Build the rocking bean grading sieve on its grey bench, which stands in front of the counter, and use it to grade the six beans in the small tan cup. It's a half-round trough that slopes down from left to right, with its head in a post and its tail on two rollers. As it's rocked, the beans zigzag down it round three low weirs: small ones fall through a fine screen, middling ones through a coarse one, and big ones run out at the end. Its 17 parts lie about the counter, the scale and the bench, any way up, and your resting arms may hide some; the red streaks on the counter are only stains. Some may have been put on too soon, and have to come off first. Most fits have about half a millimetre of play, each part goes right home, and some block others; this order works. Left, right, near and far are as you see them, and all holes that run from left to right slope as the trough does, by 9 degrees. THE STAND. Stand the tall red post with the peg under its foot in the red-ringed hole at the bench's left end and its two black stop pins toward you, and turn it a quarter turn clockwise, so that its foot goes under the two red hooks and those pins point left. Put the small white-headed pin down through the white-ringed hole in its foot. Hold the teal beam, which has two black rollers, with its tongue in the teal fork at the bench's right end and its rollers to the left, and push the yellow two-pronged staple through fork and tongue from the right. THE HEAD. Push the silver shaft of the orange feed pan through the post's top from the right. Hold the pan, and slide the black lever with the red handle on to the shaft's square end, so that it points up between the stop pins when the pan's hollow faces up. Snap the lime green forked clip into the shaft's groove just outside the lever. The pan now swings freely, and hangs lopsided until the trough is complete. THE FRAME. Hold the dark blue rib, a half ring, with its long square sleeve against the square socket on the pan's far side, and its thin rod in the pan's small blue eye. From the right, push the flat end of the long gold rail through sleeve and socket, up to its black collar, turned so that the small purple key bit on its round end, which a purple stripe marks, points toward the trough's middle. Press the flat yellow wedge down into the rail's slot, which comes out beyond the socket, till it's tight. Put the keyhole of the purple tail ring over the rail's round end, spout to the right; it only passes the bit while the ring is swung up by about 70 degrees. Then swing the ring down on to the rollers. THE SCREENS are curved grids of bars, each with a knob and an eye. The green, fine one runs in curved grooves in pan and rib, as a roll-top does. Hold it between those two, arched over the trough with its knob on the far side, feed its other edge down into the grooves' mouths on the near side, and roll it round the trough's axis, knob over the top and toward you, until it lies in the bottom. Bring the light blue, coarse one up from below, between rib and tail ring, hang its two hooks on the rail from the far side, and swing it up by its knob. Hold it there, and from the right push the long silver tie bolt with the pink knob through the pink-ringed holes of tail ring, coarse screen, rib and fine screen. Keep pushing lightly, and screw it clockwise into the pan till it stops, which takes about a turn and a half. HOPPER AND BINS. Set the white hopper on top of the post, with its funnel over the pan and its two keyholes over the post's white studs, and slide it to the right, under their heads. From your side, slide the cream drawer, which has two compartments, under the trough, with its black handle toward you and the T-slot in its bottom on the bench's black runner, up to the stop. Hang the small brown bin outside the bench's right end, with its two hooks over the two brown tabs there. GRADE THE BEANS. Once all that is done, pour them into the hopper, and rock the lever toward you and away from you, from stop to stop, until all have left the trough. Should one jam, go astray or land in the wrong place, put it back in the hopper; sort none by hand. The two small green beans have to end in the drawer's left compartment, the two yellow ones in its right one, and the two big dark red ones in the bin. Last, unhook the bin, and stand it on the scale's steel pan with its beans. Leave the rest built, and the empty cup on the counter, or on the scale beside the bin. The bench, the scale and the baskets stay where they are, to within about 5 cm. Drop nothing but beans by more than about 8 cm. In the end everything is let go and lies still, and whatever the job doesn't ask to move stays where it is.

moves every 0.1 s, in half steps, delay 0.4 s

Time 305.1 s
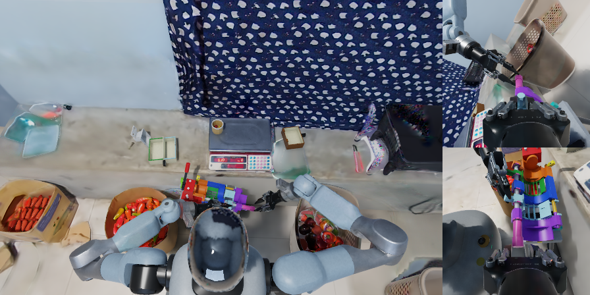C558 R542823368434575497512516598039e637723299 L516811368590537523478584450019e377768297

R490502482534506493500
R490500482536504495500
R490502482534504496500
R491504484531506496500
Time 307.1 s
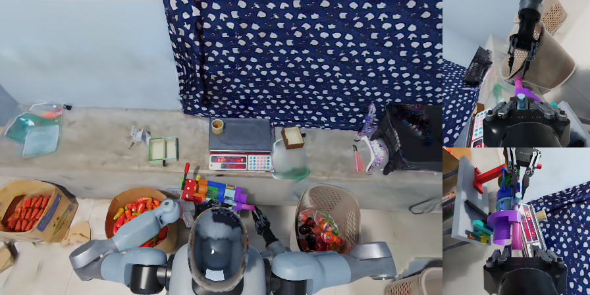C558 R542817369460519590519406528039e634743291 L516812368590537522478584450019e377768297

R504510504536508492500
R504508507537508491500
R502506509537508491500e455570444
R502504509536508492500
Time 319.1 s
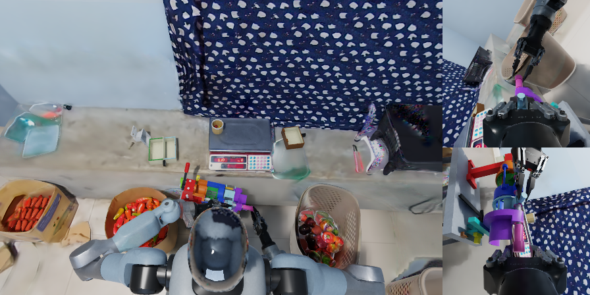C558 R540817370463502593516402509036e629759274 L516812368590537522478584450019e377768297

R511510501
R506502500
hold
hold
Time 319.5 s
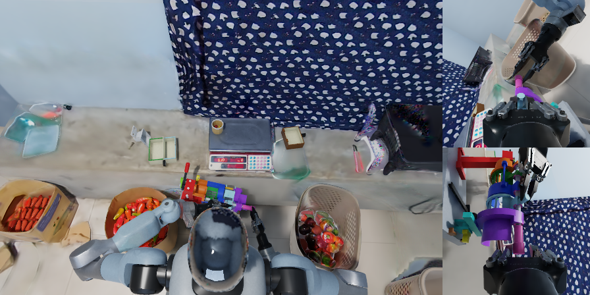C558 R540816371467481592512402484036e621771272 L516812368590537522478584450019e377768297

hold
R505500503
R508500506503500497500
R508500506503500497464
R504498504501500499464e499500490
R501498501500500500476e498500489
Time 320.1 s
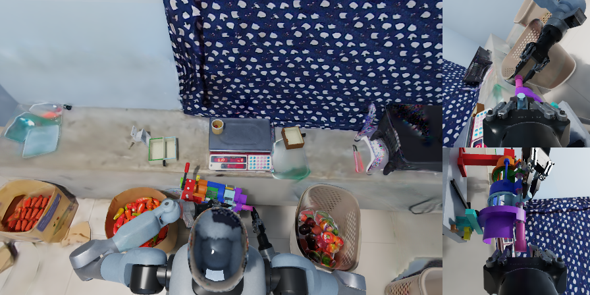C558 R541817371467481592511402484036e620772271 L516812368590537522478584450019e377768297

R501498501499500501476
R499498501499500501476
hold
hold
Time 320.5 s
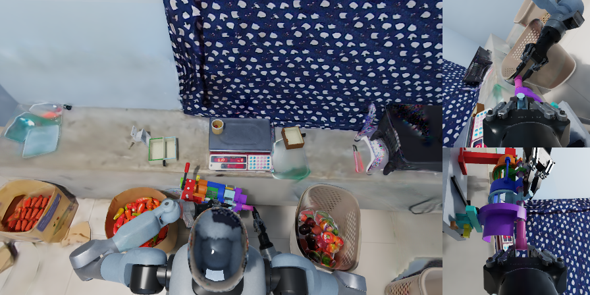C558 R542817371466480592510402482024e620772270 L516812368590537522478584450019e377768297

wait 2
R499500501486498502490
R497502500470494505490
R495500497464492508490
R492500497464494508490
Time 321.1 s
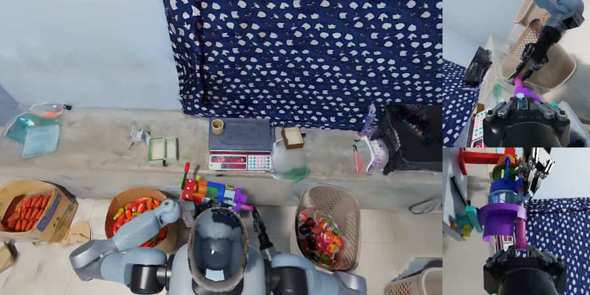C558 R542817371467481592510402483024e620771270 L516812368590537522478584450019e377768297

R492498497464494508490e532442493
R492496497464492508490e530440495
R493496498464492508490
R492496497464494508490
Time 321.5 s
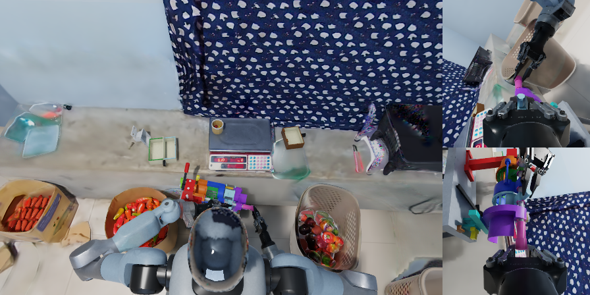C558 R542819372463501593515401507024e627761270 L516812368590537522478584450018e377768297

R492496497466494507490
R493496498466492507490
R493496498464492508490
R493496498464492508490
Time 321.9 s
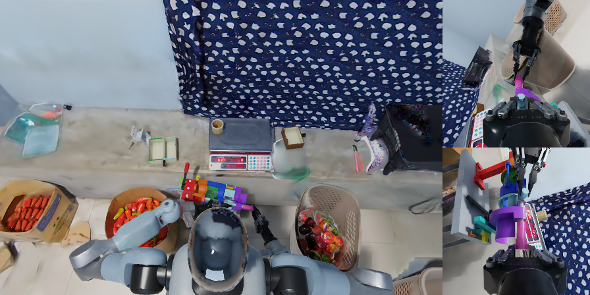C558 R541821372459522589518407531024e633750270 L516812368590537522478584450018e377768297

R493496498466492507490
R493496498466492507490
R493496498466492507490
R493494498466492507490
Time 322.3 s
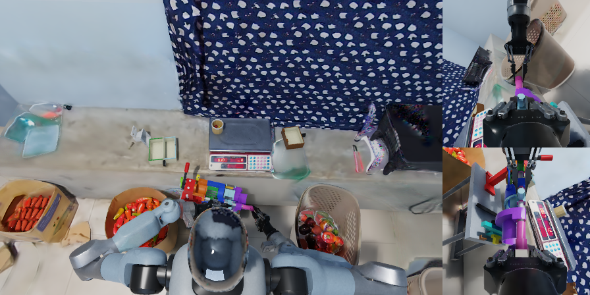C558 R541823372454542578520419556024e637737273 L516812368590537522478584450018e377768297

R493494498466492507490
R494496500466492507490
R494496500466492507490
R496496501466492507490
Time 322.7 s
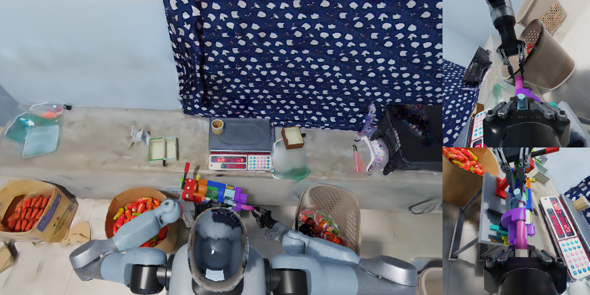C558 R540824371448559562521438576024e639728275 L516812368590537522478584450018e377768297

R496496501466494507490
R496498501466494507490
R494498503466494507490
R496498504466494507490
